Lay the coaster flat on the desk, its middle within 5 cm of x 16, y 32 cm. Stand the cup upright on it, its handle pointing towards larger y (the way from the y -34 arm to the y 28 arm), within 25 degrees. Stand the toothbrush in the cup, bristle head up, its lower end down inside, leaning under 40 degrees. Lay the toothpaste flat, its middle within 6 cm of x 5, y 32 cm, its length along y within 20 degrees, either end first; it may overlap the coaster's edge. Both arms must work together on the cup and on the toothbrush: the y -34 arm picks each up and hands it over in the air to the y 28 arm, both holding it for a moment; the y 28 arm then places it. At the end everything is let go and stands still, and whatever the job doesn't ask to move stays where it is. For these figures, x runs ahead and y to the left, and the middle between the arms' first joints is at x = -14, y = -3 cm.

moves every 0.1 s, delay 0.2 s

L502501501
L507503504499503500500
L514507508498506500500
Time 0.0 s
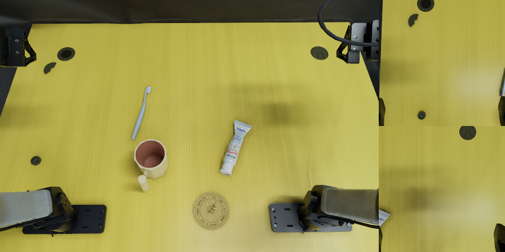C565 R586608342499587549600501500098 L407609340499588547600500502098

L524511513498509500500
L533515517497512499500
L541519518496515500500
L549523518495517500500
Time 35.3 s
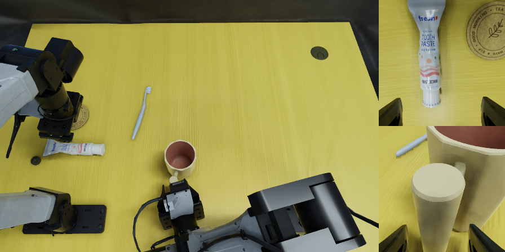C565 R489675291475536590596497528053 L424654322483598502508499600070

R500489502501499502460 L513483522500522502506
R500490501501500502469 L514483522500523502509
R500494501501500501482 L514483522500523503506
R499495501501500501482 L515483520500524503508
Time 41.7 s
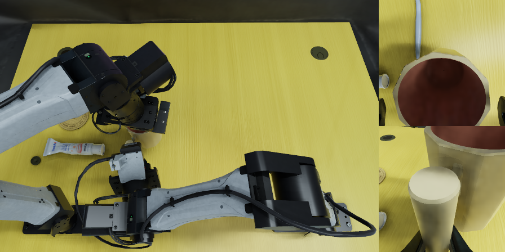C565 R465656307483535592598498519018 L470641320503597525599501485097

L500515500
L500515500
L500514500
L500511499
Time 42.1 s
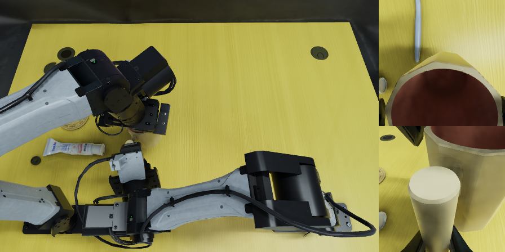C565 R465656307483535592598498519018 L470644320503597525599501485097

L500512499499503501500
L500513499499503501500
L500513499
L499510499
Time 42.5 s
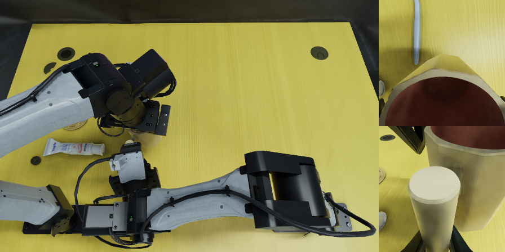C565 R465656307483535592598498519018 L470646321503597525599501485097

L499508499
L500507499
L500507498
L500507498499502501460
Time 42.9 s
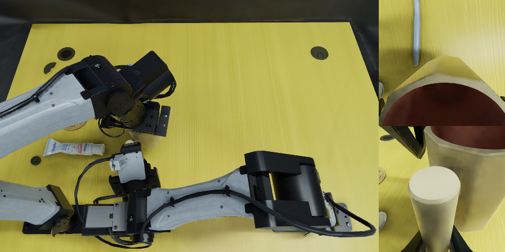C565 R465656307483535592598498519018 L470647321503597525599501485097

L500505498499502500460
L498503499499501501460
L498503499499501502460
L498502499499501501460
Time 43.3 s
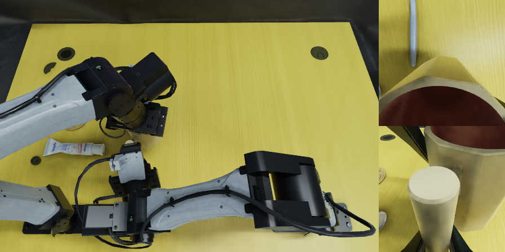C565 R465657307483535592598498519019 L470648321504597525599500484080

L498502499
L498502499
L498502499
hold
R500498501
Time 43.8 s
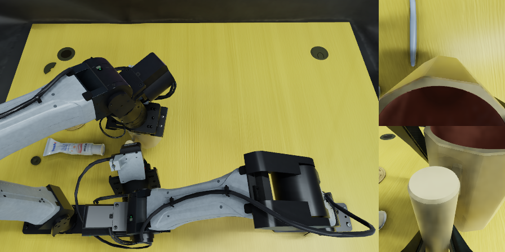C565 R465657307483535592598498519019 L470649321504597525599500484080

R500498501
R500498501
R501498500
R501498500
R500498501
R500498501501501500532
R501498500501501499532
R499498500500500500523
R496501499498499502500 L504495503502497498490
R497501499 L504495503502496498490
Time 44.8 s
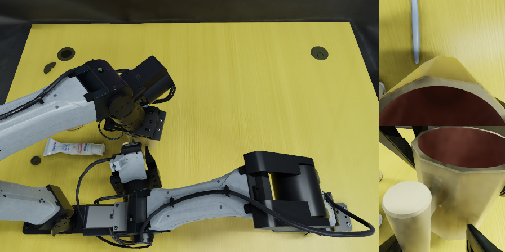C565 R466656308485533593598496518049 L469650320502597523598503480080

R497502498 L504495503502496498490
R497502498 L505495502501497497490
R498502499 L505495502501498497490
R498500495 L505495502
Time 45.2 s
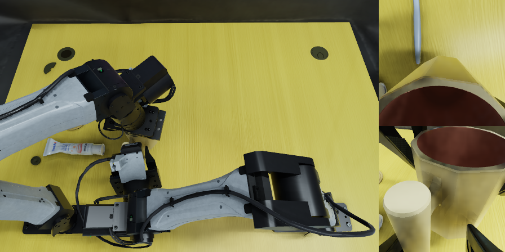C565 R466656308484533593598497518049 L468650320501597523598503482080

R499499491 L505495502
R501494482 L501496503501502498490
R500490473498500503500 L496498504500504499490
R498491473495502506500 L485501506500510499490
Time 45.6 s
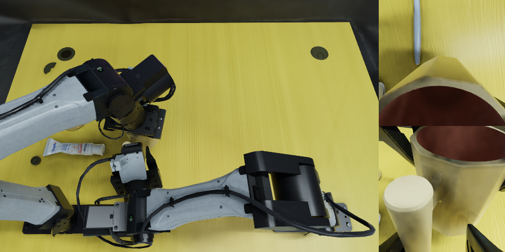C565 R467656307486534593598493518049 L469650321503597524599502483080

R497496479492504508500 L476502509500516500490
R495507497487507508500 L470504507499521500490
R494514509483509507500 L468508504498525501490
R494519519481510504495 L468510503497528501490
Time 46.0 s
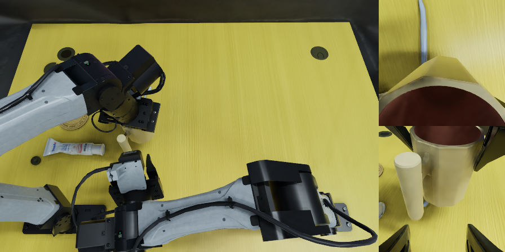C565 R468652300487539591599495516049 L463649326506596526597501477080

R496522528479511502495 L470511502497530501490
R496524529479510501495 L472510501497531500490
R496524526478509501500 L473510501498532500490
R496524524478508500500 L474510501498532499490
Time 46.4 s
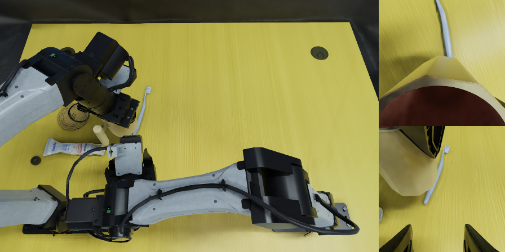C565 R466656309495555583600502505044 L451650330509597523591502458080

R495524524478508499500 L475509502498532499490
R495524524478507499500 L476509502498532498490
R494524524478507499500 L477511502498532498490
R495523522479507500494 L477511502497532498490
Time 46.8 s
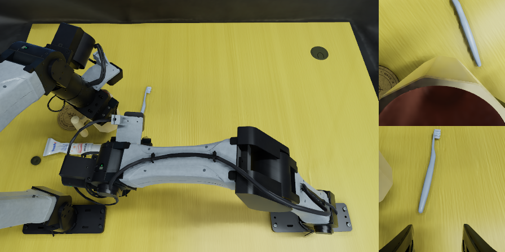C565 R465661318503569572600502494043 L441651334512597521581503441080

R494523522479507500494 L478509504497532497490
R495520515483505500500 L479506507499531496490
R495517509486503501500 L479502511501531495490
R496512501491501500500 L479501510502531495490
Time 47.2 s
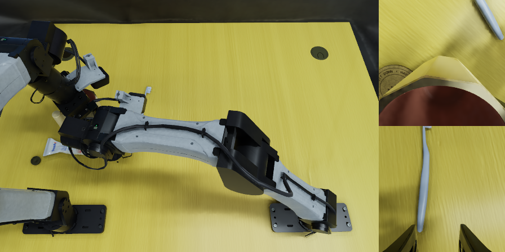C565 R464666328510581557599500484038 L430654336515598513565500424080

R497507498494500500500 L479502511502530495490
R498506497496499500500 L479504511502529495490
R499506497497499499500 L479506511502528495490
R500506497497499498500 L482511509502526495490
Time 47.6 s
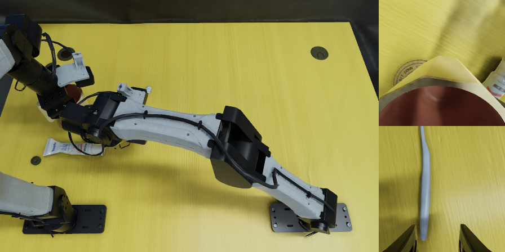C565 R463668330510586550598500481038 L419656341519598507542499409080

R500506497 L485515508502524495490
R499505498 L492519505501519495490
R500503499 L497520504502514495490
L502516502502509495490
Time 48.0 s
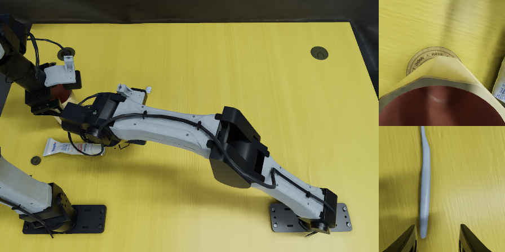C565 R463669329511587549598498482038 L411661343521598502523497403080

L505513497500506495490
L507512492498504494490
L507511491497503494490
L508510491497502494490
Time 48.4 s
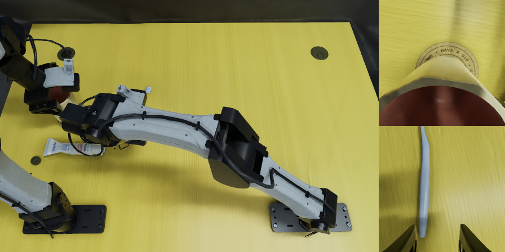C565 R463669329511587548598498482038 L410663346520598504517501401080

L508509491497502494490
L508509491497502494519
L508509491497502494519
L506507494498501495516
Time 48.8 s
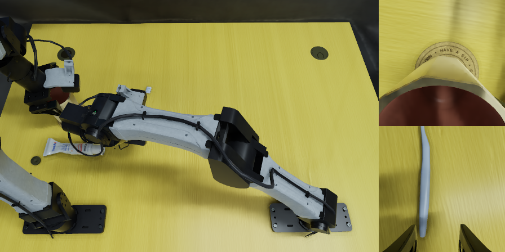C565 R463669329511587548598498482038 L410664346521598504516500401081

L504504496499501496500
L503502497
L501501499
hold
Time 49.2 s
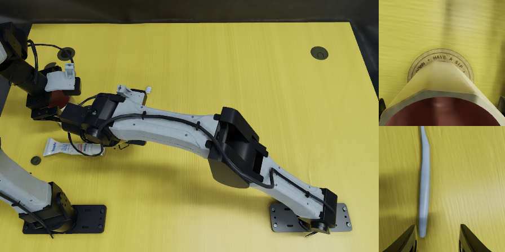C565 R463669329511587548598498482038 L412665344525597502515498401097

hold
L497489499
L494478499
L491467502
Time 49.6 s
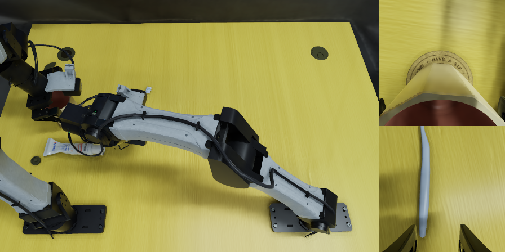C565 R463669329511587548598498482038 L412665344526596502514498401097

L490461509504500502500
L491463509505500502500
L492467508505500502500
L493474507505500502500
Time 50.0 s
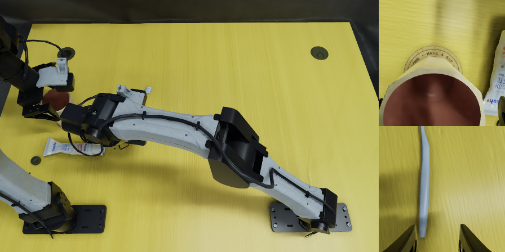C565 R463669329511587548598498482038 L410658342528596498515494401097

L495477507505501503500
L497478505504501502500
L497478505504500502500
L497479506504500502500
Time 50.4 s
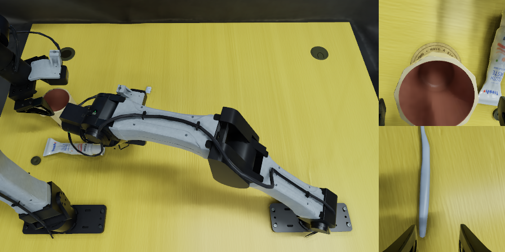C565 R463669329511587548598498482038 L409652343528596499515494401097

L497480505504500502500
L497481505504500502500
L497482505504500502500
L497484505503500502500
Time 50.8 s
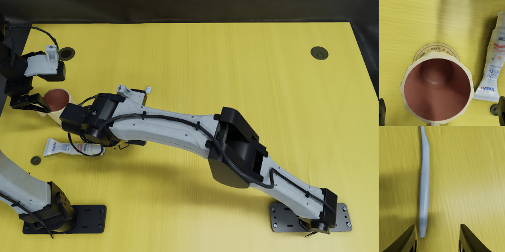C565 R463669329511587548598498482038 L409649343527596499515495401097

L497487505503500502500
L497490505503500502500
L497491504503500502500
L497491504503500502500
